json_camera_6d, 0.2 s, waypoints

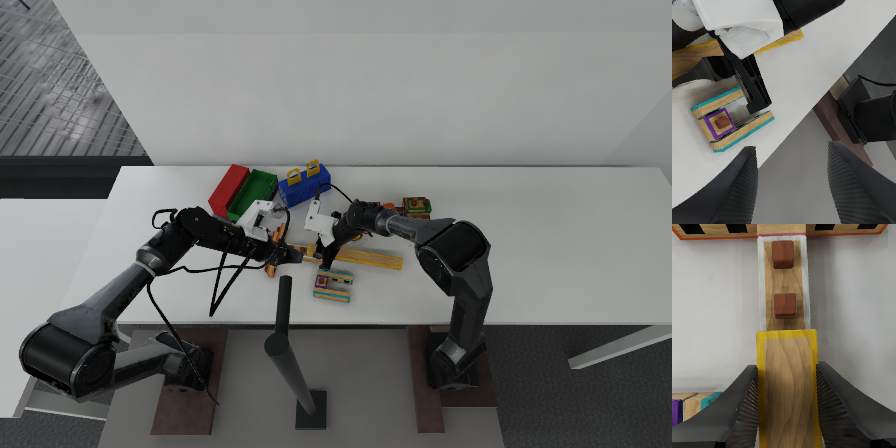R -44 68 949, -48 39 78, 17 -83 53, 31. L -98 69 763, 76 29 58, 59 7 -80, 38. Camera 889, 0 -54 -84
{"right": {"position": [-0.044, 0.068, 0.949], "rotation": [-0.859, -0.389, -0.333, 0.173, -0.833, 0.526], "gripper": 0.031}, "left": {"position": [-0.098, 0.069, 0.763], "rotation": [0.274, -0.955, 0.113, 0.590, 0.075, -0.804], "gripper": 0.038}}

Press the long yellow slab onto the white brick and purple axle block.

{"right": {"position": [-0.038, 0.088, 0.964], "rotation": [-0.882, -0.371, -0.290, 0.158, -0.813, 0.560], "gripper": 0.000}, "left": {"position": [-0.098, 0.069, 0.763], "rotation": [0.279, -0.954, 0.112, 0.588, 0.077, -0.805], "gripper": 0.037}}
